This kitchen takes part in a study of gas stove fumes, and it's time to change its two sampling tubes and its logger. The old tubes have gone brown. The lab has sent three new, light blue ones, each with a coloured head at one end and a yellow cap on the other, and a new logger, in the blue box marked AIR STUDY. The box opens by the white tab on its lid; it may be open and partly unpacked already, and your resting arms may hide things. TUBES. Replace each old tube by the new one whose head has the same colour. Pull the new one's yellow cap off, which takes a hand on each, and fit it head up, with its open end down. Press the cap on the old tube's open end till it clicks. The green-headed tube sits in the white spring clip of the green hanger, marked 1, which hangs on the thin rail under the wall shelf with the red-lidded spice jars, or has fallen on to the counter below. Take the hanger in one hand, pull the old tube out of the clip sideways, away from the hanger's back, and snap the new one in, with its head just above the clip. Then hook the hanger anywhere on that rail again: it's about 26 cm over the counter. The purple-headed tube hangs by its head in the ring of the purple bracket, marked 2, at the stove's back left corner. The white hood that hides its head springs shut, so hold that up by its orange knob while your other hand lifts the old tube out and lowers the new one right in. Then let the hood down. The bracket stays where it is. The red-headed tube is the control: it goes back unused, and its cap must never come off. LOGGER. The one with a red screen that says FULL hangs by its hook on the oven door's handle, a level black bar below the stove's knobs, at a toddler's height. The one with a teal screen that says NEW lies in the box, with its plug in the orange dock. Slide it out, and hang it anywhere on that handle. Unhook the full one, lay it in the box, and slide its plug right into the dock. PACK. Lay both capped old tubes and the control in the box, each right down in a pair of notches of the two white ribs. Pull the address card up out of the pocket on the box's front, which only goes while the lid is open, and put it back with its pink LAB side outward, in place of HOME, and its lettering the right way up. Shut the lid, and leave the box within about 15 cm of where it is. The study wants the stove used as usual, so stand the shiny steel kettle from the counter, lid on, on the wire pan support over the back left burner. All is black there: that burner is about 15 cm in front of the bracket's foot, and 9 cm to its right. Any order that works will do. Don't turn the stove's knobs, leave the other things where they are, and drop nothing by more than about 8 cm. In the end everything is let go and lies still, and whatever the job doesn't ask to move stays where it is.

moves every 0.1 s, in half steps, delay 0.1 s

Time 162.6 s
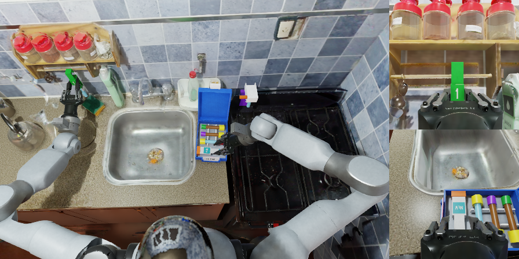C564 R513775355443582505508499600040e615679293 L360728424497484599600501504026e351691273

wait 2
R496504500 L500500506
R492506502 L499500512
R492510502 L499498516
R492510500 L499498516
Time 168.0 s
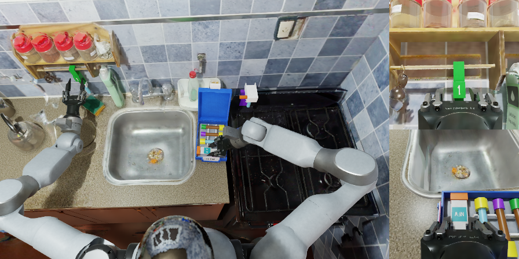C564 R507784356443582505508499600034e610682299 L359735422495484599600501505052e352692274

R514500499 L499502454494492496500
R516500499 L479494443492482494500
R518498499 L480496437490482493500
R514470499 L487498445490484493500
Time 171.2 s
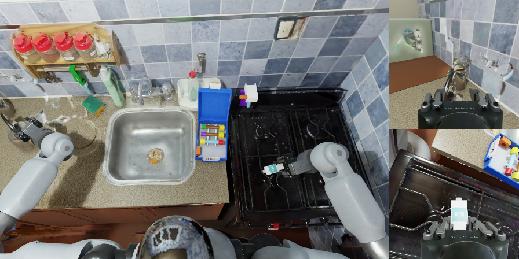C564 R576763328470594519467471590034e628703230 L310733370419534547550500586052e346691247

R564498462511492491490 L498504498
R538498476506494494490e489502453 L498504498
R536500472506494494490e487490449 L498504498
R547504457509490491490 L500504498
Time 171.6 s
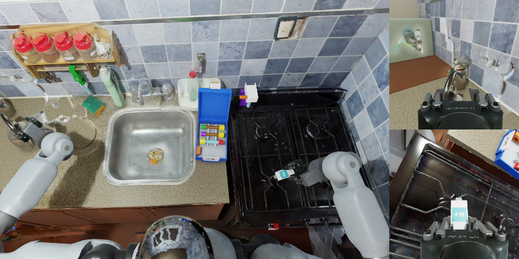C564 R586763323474594523460468586034e625705219 L310733370419534547550500586052e346691247

R557504449509492491490
R534502468506496494490e481484447
R530504464506496492490e476468440
R539508446507490488490
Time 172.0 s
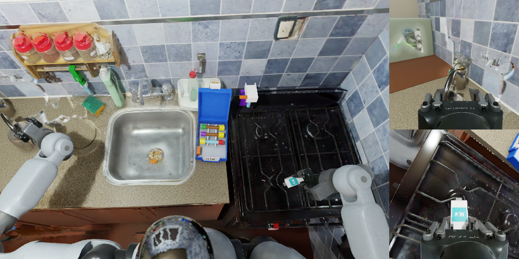C564 R595764315478594527453465581034e620704206 L310734369419534547550500586052e346691247

R546510437509490489490
R526506462506496494490e467468442
R521506459506496494490e464456440
R530512440507490490490
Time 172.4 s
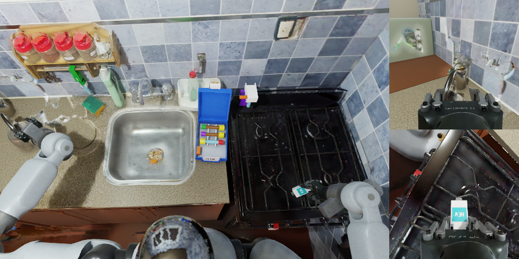C564 R601765306482593531446464576034e612701193 L310734369419534547550500586052e346691247

R534514428509492491490
R519510457506496494490e453490449
R517510459506496494490e456364459
R524512441507490490490
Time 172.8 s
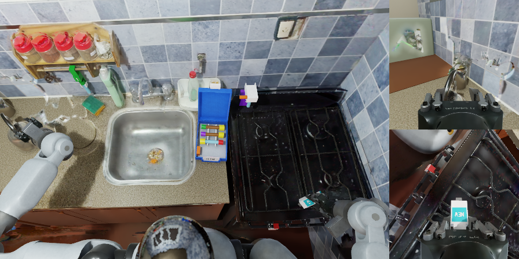C564 R606767298485591538440461570034e601691182 L310734369419534547550500586052e346691247

R535520412503490488490e425296477
R522516431500492492490e446366495
R522514435500494492490e449430487
R526514435507492490490
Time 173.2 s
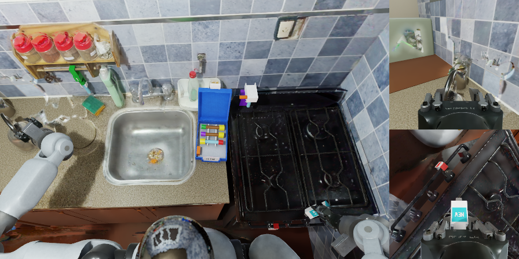C564 R612769286489591540432463564034e591666178 L310734369419534547550500586052e346691247

R530516428509492491490
R521510455506498496490e463474488
R519516457506496494490e466474492
R523528443509488487490
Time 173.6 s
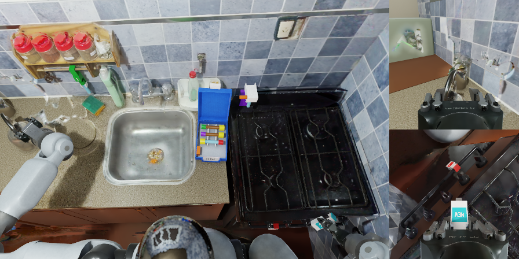C564 R616772276491589544426464557034e581663173 L310734369419534547550500586052e346691247

R528532434513490487490
R519542447517488485490e472480494
R513554455519486483490e488480501
R500546460509488491490
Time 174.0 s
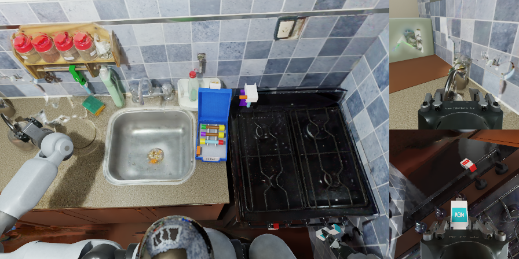C564 R621780265496584554416468543034e576664170 L310734369419534547550500586052e346691247

R497550480513490489490
R494562492517484483490
R489552491513488491490
R490552495513488489490e512534495
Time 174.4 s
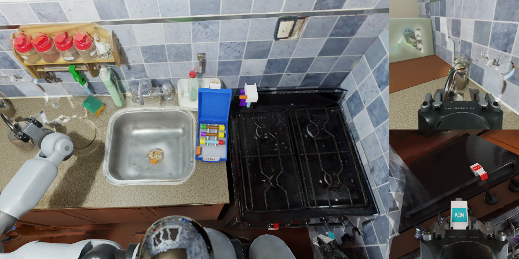C564 R620791262498579561410473533034e576669168 L310734369419534547550500586052e346691247

R488562501517484483490e518544497
R484558499513488489490
R488558499513488489490
R488564503517484485490
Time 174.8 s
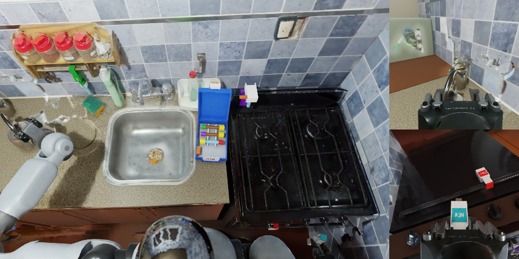C564 R618803263499571570403482517034e578679167 L310734369419534547550500586052e346691247

R488558499513488489490
R488558501513488489490e516554503
R488564503517484483490e518568505
R486558499513486487490
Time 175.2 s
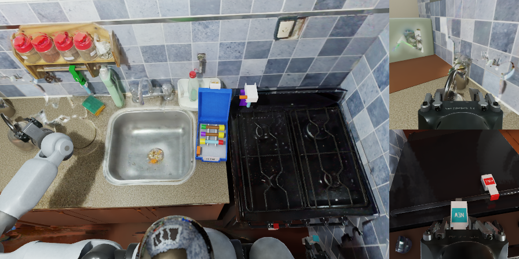C564 R615813263498564576401490506034e580690167 L310734369419534547550500586052e346691247

R492560504511490491490
R493564514513488489490
R491566515513490489490
R498538508506496494490e476562499
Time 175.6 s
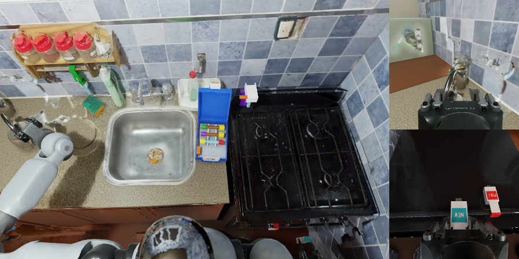C564 R613825265496558581400498497034e581704168 L310734369419534547550500586052e346691247

R499528514e476548499
R503526522
R500526526
R499524518502500498490
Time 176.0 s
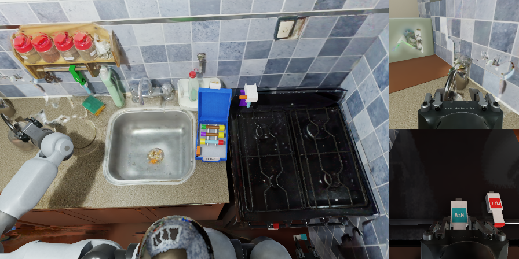C564 R613831268497558582400499497034e578713168 L310734369419534547550500586052e346691247

R499520516e484534503
R497514514e480532501
R499510512
R501510510
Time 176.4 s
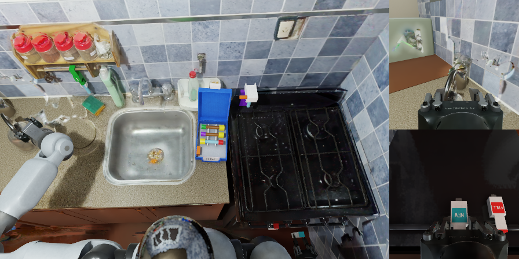C564 R613834271497557582400500496034e577719169 L310734369419534547550500586052e346691247

R500512508
R498514508
R498508508
R500504506
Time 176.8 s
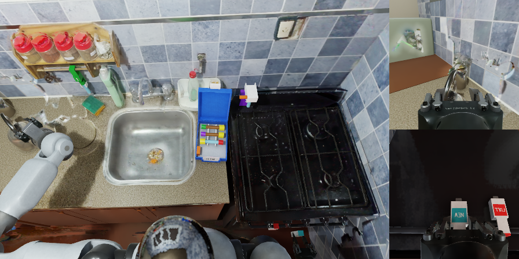C564 R613836272497557582400500497034e577721170 L310734369419534547550500586052e346691247

Re490510499
Re490508499
hold
hold
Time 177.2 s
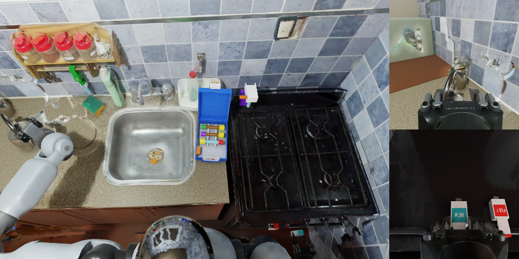C564 R613836272497557582400500496034e576722170 L310734369419534547550500586052e345692247

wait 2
R498500506 L494500500500502500500
R497500512 L490500499500506500500
R499500516 L488498499502506500500
R497500518 L488496499502506500500
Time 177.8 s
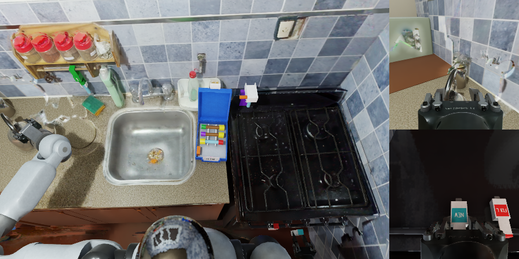C564 R613837273498557582400500497034e576722170 L308735369420535549552501585052e345693244

R497500518 L490494501502508500500
R497500520 L490494501502508500500
R499500520 L490494503502508500500
R497500520 L490492503500508500500
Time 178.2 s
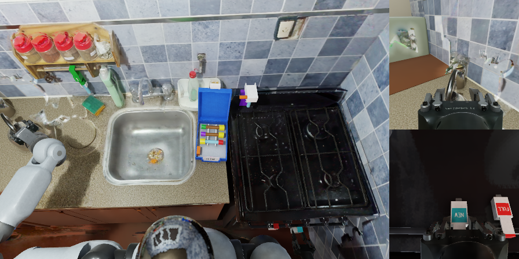C564 R613837276498557582400500497034e576724171 L307735369423535554557500582052e345694239

R497500518 L488492501500506500500
R497498520 L486492501502506500500
R499498520500498500490 L486494499502506500500
R497498516 L488494499
